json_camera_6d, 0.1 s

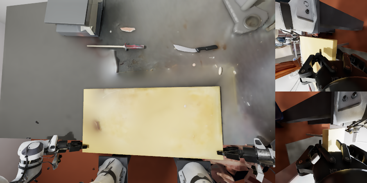R 498 365 742, -78 16 61, -62 -4 -78, 60. L -359 373 842, 90 12 42, -43 7 90, 64. Camera 833, -11 -6 -99
{"right": {"position": [0.498, 0.365, 0.742], "rotation": [0.096, 0.987, -0.131, -0.620, -0.043, -0.783], "gripper": 0.060}, "left": {"position": [-0.359, 0.373, 0.842], "rotation": [-0.082, 0.990, -0.118, -0.425, 0.072, 0.902], "gripper": 0.064}}

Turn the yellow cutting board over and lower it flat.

{"right": {"position": [0.491, 0.366, 0.748], "rotation": [0.098, 0.986, -0.132, -0.622, -0.043, -0.782], "gripper": 0.060}, "left": {"position": [-0.350, 0.373, 0.844], "rotation": [-0.080, 0.990, -0.114, -0.427, 0.069, 0.901], "gripper": 0.064}}
